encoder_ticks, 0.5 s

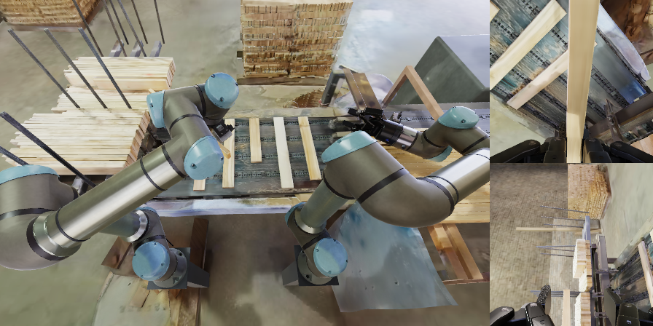R joints 26 -84 95 -11 -33 -269, 446 -410 429, 52 85 0, 0 0 -100, 56. L joints 27 -104 88 -64 -61 -110, 385 131 449, 35 37 -86, -72 70 1, 13. Camera -119 -33 1041, 53 1 -85, -2 -100 -2
2341,1094,3125,1923,1674,-1018,56,2353,869,3049,1317,1350,791,13

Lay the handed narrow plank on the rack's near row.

2113,1093,3127,1922,1625,-1017,56,2580,859,3037,1403,1328,653,0
